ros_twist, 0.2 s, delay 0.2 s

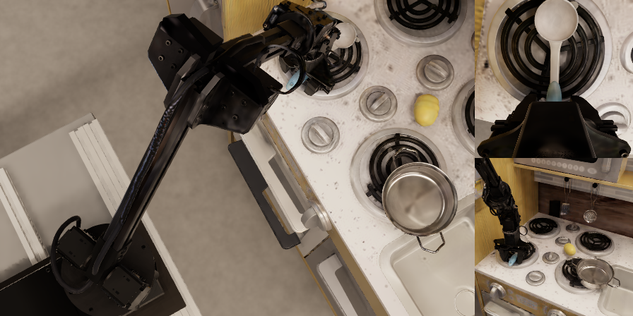R 334 133 31, 2 0 -100, 27 -96 0, 37. Camera 97 -109 923, 11 20 -97, 87 -49 0

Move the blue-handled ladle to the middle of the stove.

twist: {linear: {x: 0.001, y: 0.009, z: 0.005}, angular: {x: 0.02, y: -0.04, z: 0.02}}
gripper: {position: 0.015}
